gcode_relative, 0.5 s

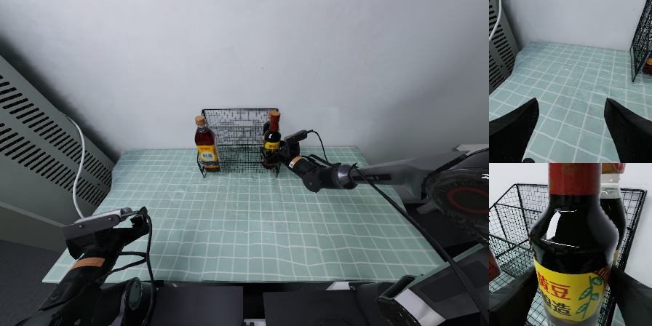R 450 -79 171, 86 47 -18, 48 -88 1, 77. L 170 349 162, 88 29 -39, 30 -95 -3, 69. Camera 18 17 530, 69 2 -73, 0 -100 -2

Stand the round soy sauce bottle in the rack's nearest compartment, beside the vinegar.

T1 G91 G1 X-84.8 Y-47.4 Z3.1 A-0.4 B0.7 C0.4 S79.9
T2 G91 G1 X0.0 Y0.0 Z0.0 A0.0 B0.0 C0.0 S69.6
